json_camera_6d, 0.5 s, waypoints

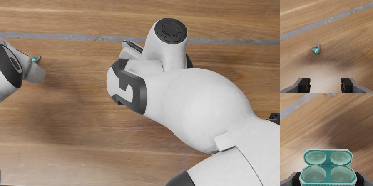R 31 -41 1018, -12 31 94, 84 53 -7, 61. L -329 -71 994, 13 15 98, 90 40 -18, 42. Camera 1008, 0 -37 -93
{"right": {"position": [0.031, -0.041, 1.018], "rotation": [0.523, -0.787, 0.327, 0.844, 0.531, -0.072], "gripper": 0.061}, "left": {"position": [-0.329, -0.071, 0.994], "rotation": [0.419, -0.904, 0.080, 0.898, 0.400, -0.181], "gripper": 0.042}}

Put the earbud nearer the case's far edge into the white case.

{"right": {"position": [0.081, -0.038, 0.999], "rotation": [0.272, -0.905, 0.327, 0.940, 0.323, 0.110], "gripper": 0.055}, "left": {"position": [-0.338, -0.098, 1.067], "rotation": [0.489, -0.872, -0.015, 0.853, 0.482, -0.198], "gripper": 0.042}}
